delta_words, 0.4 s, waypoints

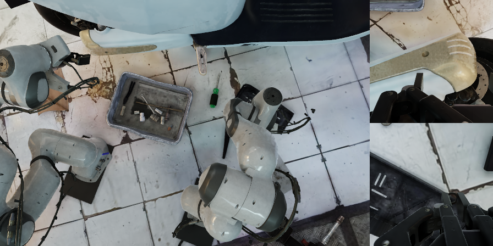R 278 1250 224, 0 100 0, -100 0 8, 16. L -425 944 403, 17 88 45, -95 2 32, 88. Camera 1338, -3 99 14, 100 3 0

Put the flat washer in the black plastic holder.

R right 63 down 19 away 17 tipright 1 close 16
